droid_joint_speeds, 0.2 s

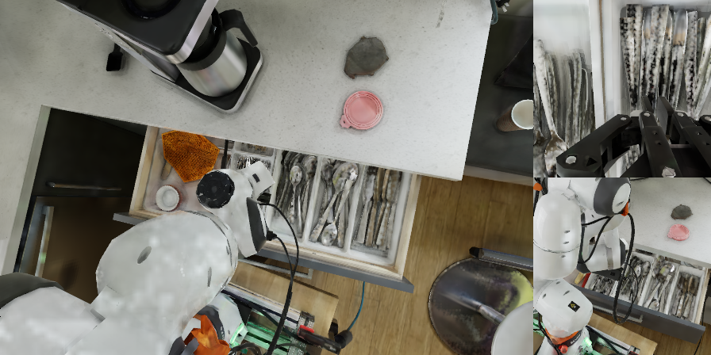R joints -10 20 3 -160 -44 179 30, 336 25 -118, -1 0 -100, -12 99 0, 13. Camera 384 -153 753, 1 18 -98, 33 -93 -16

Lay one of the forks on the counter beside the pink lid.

[0.20, 0.12, -0.21, 0.05, -0.09, 0.10, 0.09, 0.85]
